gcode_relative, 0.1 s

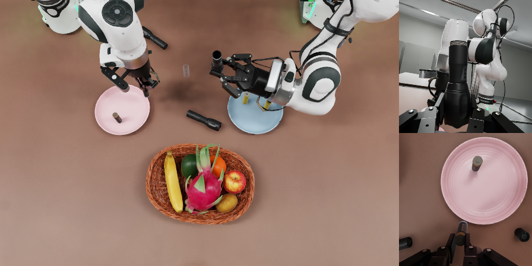R 370 -166 135, 1 -3 -100, -65 -76 2, 17. L 384 68 274, -25 -94 24, -94 30 17, 38. Camera 856 33 1050, -33 -2 -94, 0 100 -2

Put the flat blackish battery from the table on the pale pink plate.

T1 G91 G1 X9.6 Y-10.2 Z-2.5 A0.0 B0.0 C-2.4 S0.0
T2 G91 G1 X0.0 Y0.0 Z0.0 A0.0 B0.0 C0.0 S0.0
